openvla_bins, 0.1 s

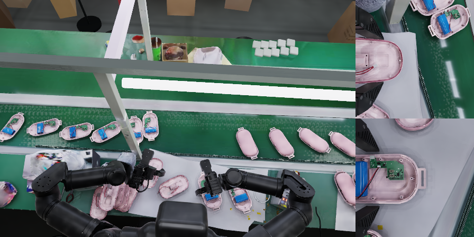R 173 400 1203, 0 47 88, 96 -25 13, 108. L -129 271 1207, 15 9 98, 93 33 -17, 88. Camera 1247, 1 -47 -88

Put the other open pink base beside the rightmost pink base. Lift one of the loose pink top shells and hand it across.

128 124 122 129 128 128 255 128 128 128 128 128 128 166
